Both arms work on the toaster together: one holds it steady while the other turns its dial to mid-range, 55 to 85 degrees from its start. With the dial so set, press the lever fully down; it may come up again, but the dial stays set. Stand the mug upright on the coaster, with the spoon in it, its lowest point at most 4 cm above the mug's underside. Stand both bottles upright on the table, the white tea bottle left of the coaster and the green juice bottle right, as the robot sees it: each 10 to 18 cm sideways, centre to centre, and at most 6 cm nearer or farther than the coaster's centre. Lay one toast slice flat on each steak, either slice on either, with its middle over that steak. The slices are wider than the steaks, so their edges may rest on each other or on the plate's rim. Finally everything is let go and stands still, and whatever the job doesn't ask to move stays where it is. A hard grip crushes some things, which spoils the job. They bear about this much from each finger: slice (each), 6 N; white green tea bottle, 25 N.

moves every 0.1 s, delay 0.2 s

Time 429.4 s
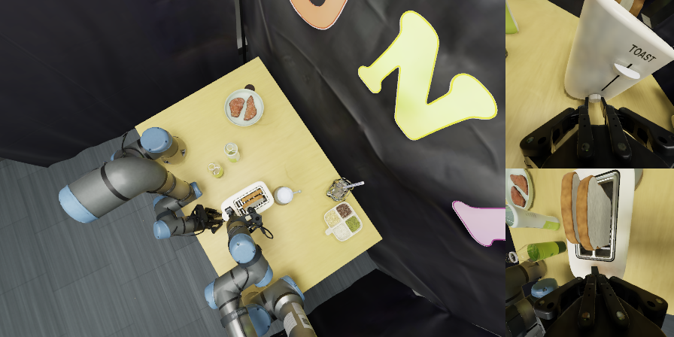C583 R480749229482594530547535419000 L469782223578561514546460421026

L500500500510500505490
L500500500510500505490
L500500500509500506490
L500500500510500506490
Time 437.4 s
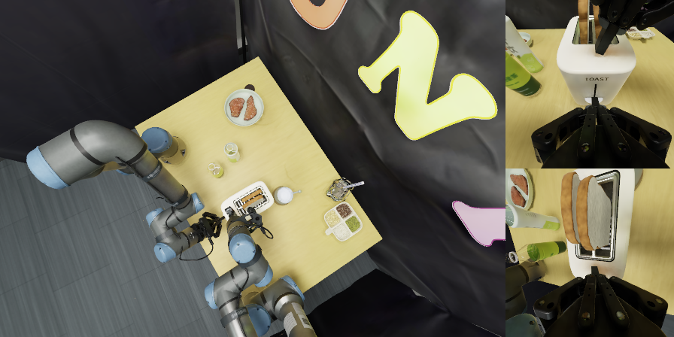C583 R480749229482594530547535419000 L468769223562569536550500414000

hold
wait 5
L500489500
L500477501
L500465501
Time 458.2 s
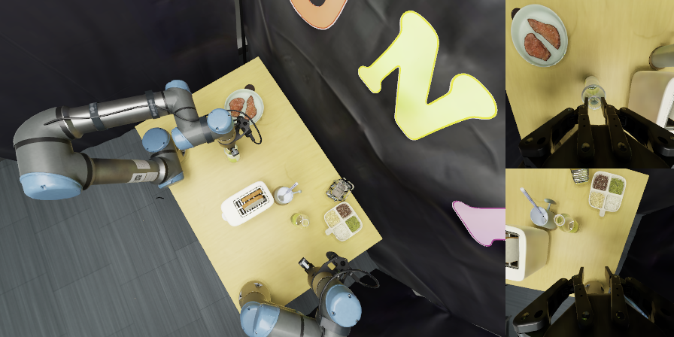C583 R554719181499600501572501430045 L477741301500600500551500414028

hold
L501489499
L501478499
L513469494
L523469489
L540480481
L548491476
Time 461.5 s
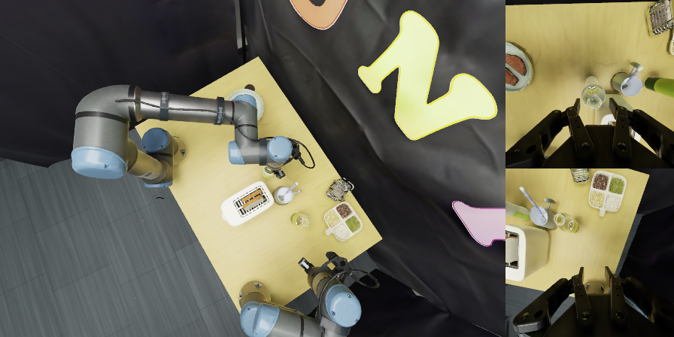C583 R553719180499600501572501430045 L522740279500600500551500414061

L500490500
L500479500
L496470494500500498470
L492468489501500497470
L482475475504500493470
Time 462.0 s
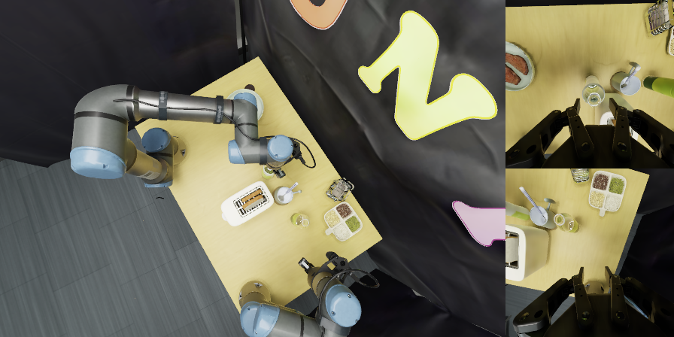C583 R553719180499600501572501430045 L522736279500600500551500414061

L476482467506500491486
L467489454508501487500
L463491448508501486500
L459499443509501485500
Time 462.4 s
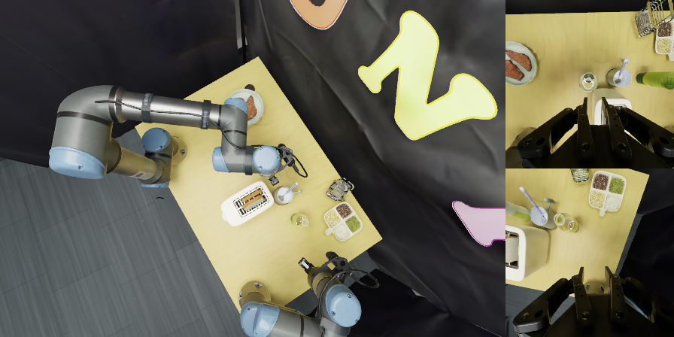C583 R553719180499600501572501430045 L515728270509600505551500414031

L459506444509500485500
L461519446509500485500
L462526447509500484500
L467529453508500486500
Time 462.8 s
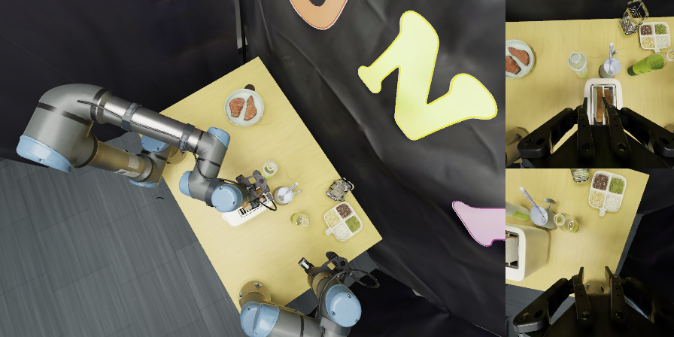C583 R553719180499600501572501430045 L503728253524596514551500414031

L469527458508500487500
L479520471505500491500
L484515478504500494500
L494507490
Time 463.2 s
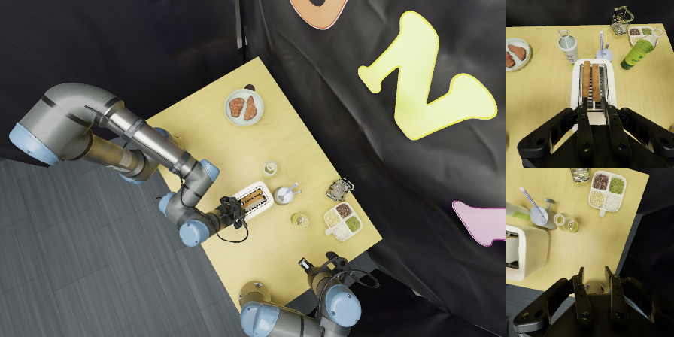C583 R553719180499600501572501430045 L489739234542587524550500414031

L497503495
hold
hold
L506504503
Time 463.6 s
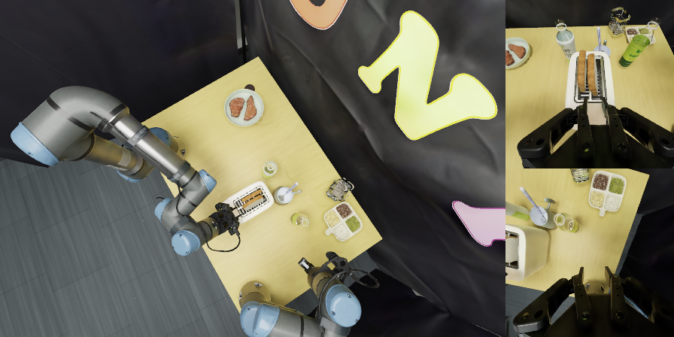C583 R553719180499600501572501430045 L486742230545585527551500414031

L512510507
L516511509
L516508509
L519503506498500503500
L522502504496500507500
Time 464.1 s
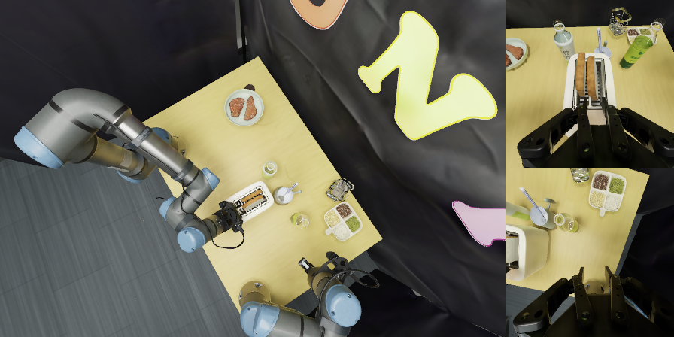C583 R553719180499600501572501430045 L490744232546585526551500414031

L520499502493500512500
L516499503491501514500
L513498504489501517500
L513497506488500519500
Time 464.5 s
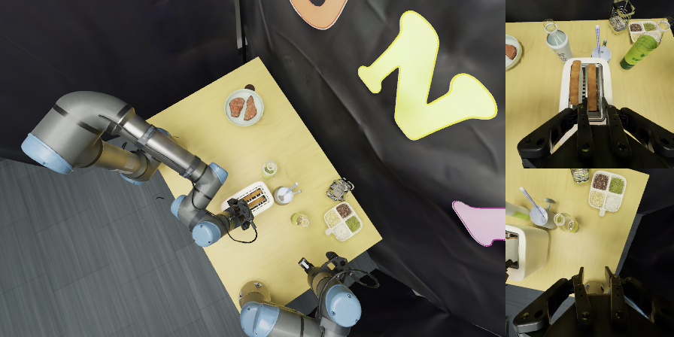C583 R553719180499600501572501430045 L497745234537590522550500414031

L513496506488500520500
L513498507488500521500
L510498505490500516500
L508498504492500513500
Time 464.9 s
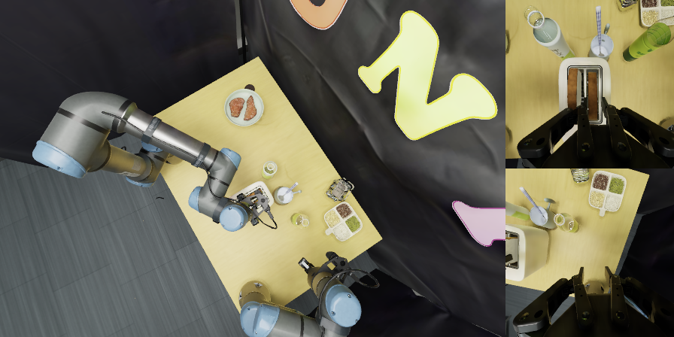C583 R553719180499600501572501430045 L501744236514599508550500413031

L503499501496500506500
L502499501499500503500
L500500500500500500487
L500500500500500500487
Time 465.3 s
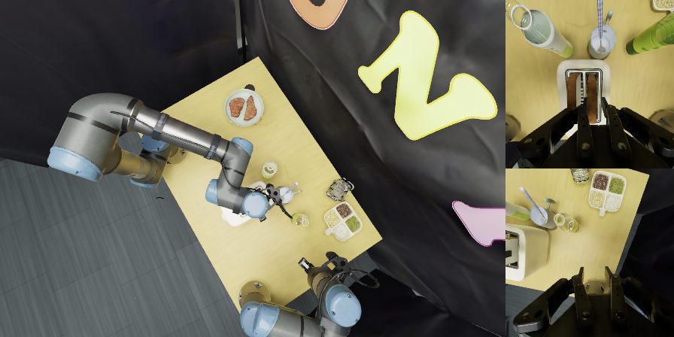C583 R553719180499600501572501430045 L504743237500600499550499414031

L500501499500500500487
hold
hold
hold
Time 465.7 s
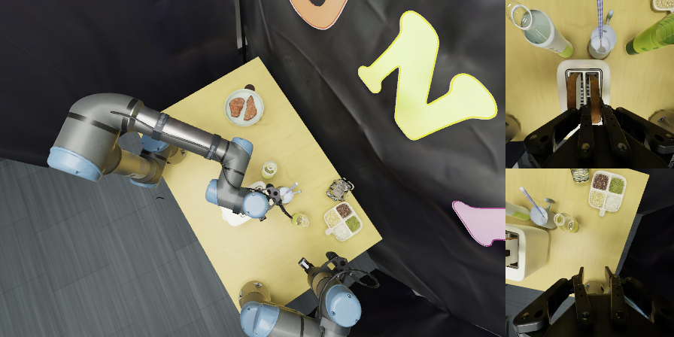C583 R553719180499600501572501430045 L504743237500600500550500414017

hold
L500489500
L500477500
L500459500
L500450500
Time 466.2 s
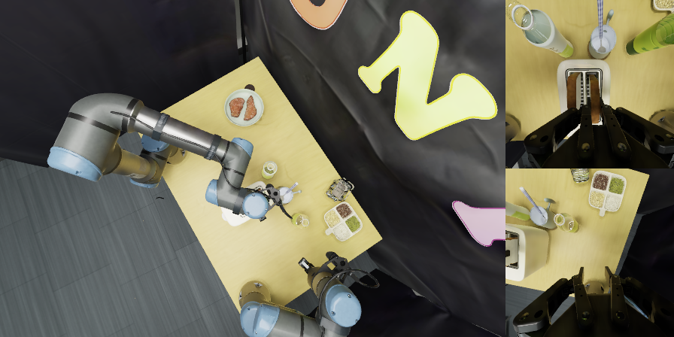C583 R553719180499600501572501430045 L504743237500600500550500414017

L500441501
L500437501
L499443511498498498500
L498451521497497495500
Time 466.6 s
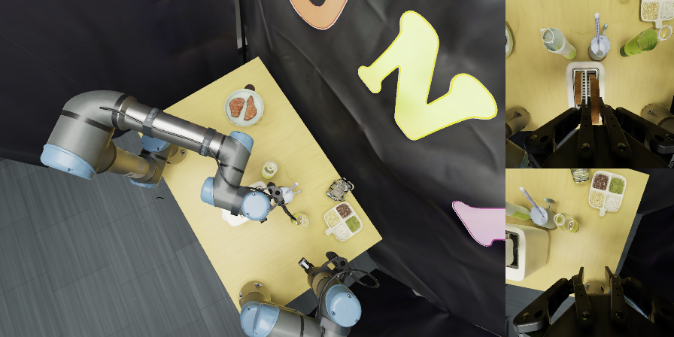C583 R553719180499600501572501430045 L504727237500600500550500414017

L496469540494494492500
L494481550493492490500
L495501563491490488500
L495511565491490486500
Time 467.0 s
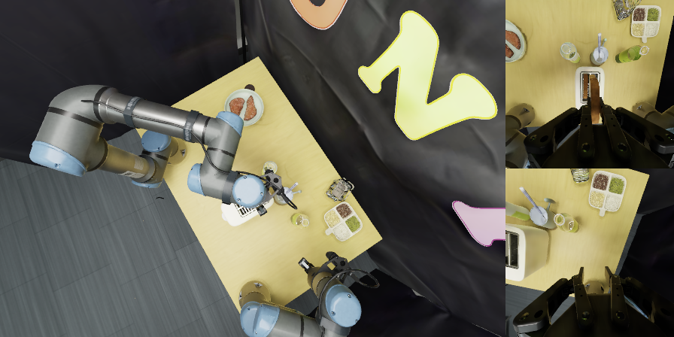C583 R553719180499600501572501430045 L503708246506600495554493416017

L496521571490489486500
L496521572489489485500
L496524573489489486500
L495524573490489485500
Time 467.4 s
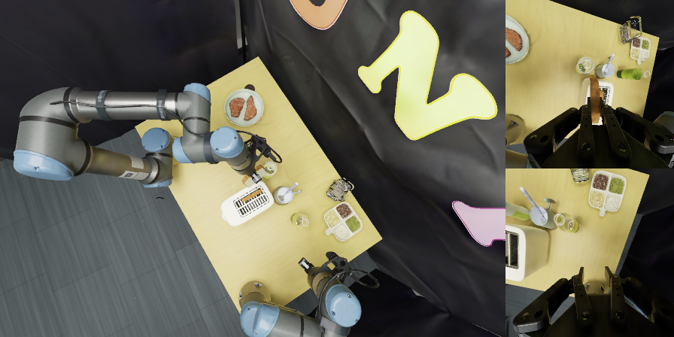C583 R553719180499600501572501430045 L502713270524596485562473426017

L496526572490488485500
L496528572490488485500
L496532570489488485500
L496533570490489485500
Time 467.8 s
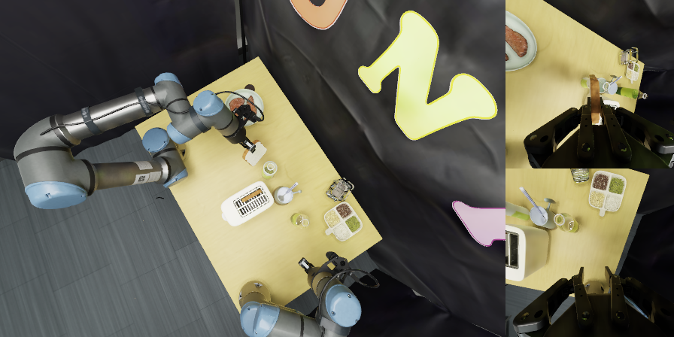C583 R553719180499600501572501430045 L501722296544587477564452440017

L496536568490489485500
L497538567490489486500
L496541565489488486500
L497542565489488485500
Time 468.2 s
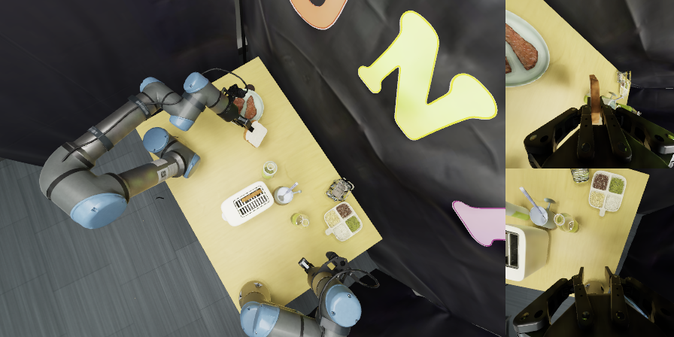C583 R553719180499600501572501430045 L500732318560576474562436454017

L496543564490489485500
L496544565490489485500
L496541560490490487500
L497537556490490488500
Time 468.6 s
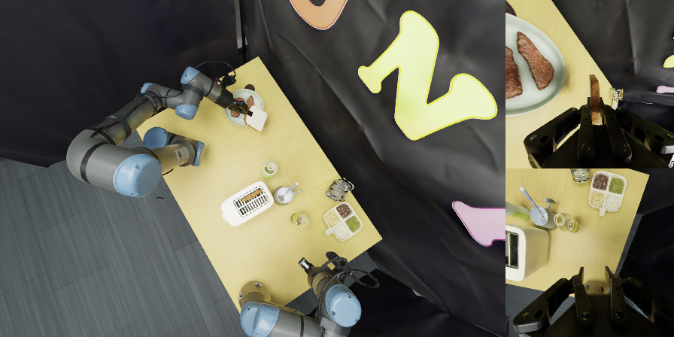C583 R553719180499600501572501430045 L499749345578558475552419475017

L498527541493493491500
L498519531496494493500
L499508514498497497500
L499503507
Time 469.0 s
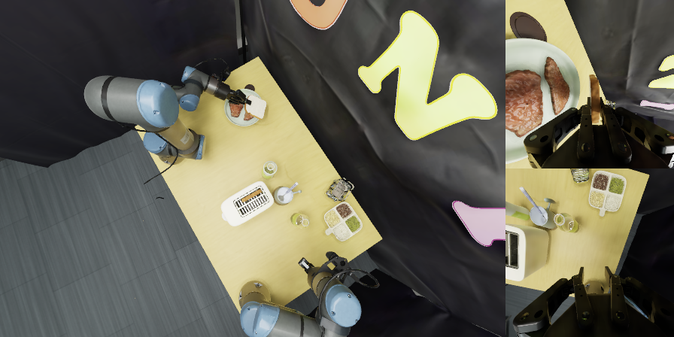C583 R553719180499600501572501430045 L498762363587544479543410489017

hold
hold
hold
hold
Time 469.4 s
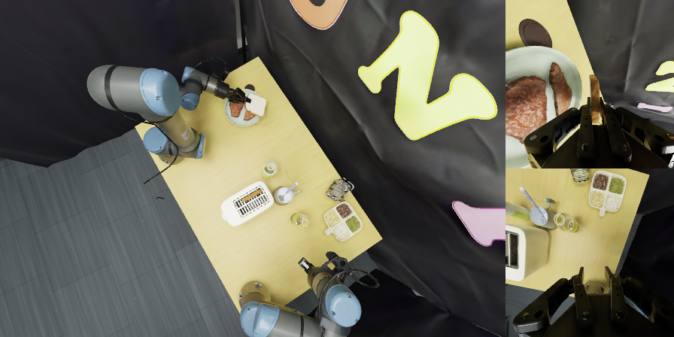C583 R553719180499600501572501430045 L498763365588542480541409492017

L500508500
L499516500
L499521500
L498519500
L499512499
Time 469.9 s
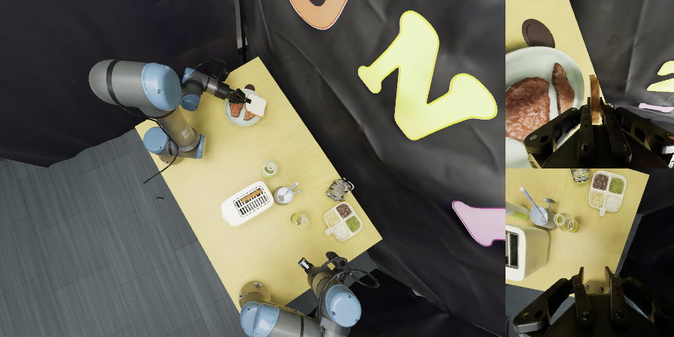C583 R553719180499600501572501430045 L498766366588542480541409491017

L499505499
L500500499500500500519
L500500499500500500519
L500501499500500500519
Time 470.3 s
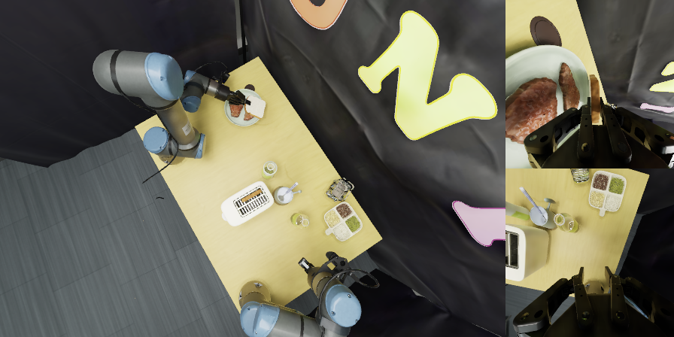C583 R553719180499600501572501430045 L498770366588542480541409491017

L500501499500500500506
hold
hold
hold
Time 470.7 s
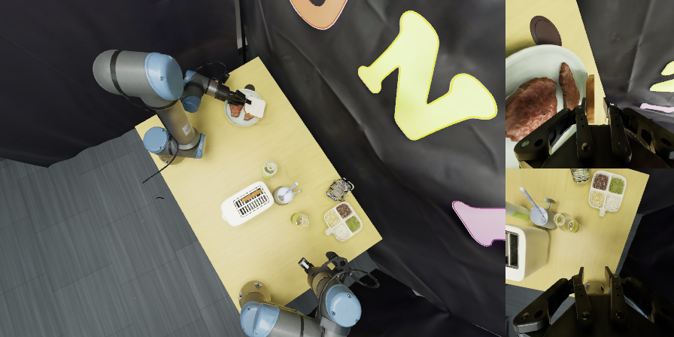C583 R553719180499600501572501430045 L498770365588542480541409491037

L495503501
L491507502
L484507504
L481505504
L477500505
L476496506
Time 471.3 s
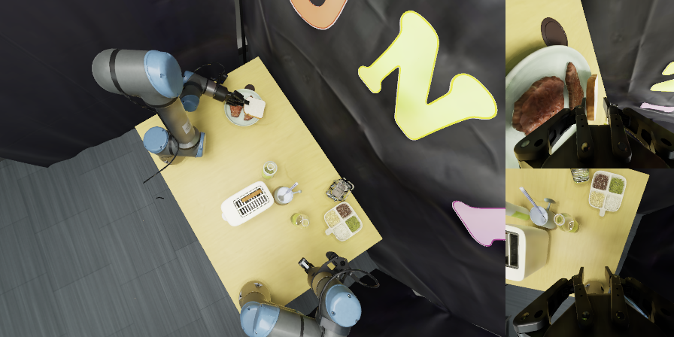C583 R553719180499600501572501430045 L494772366588542480541409492037

L482483506
L489472504
L496465493502502502494
L498466484504503504494
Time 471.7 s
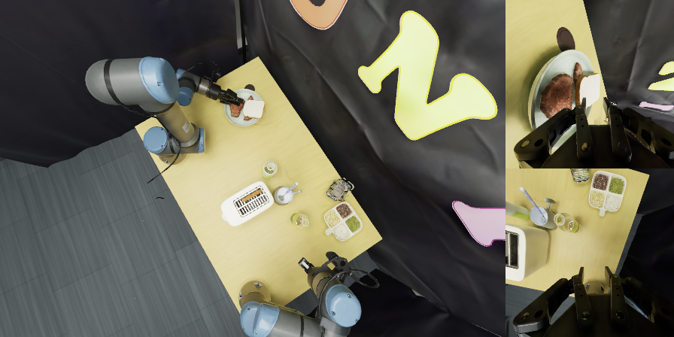C583 R553719180499600501572501430045 L487769368588542480541409492037

L503474464507507508494
L506481452508509511500
L509485435510511514500
L510484431511512515500
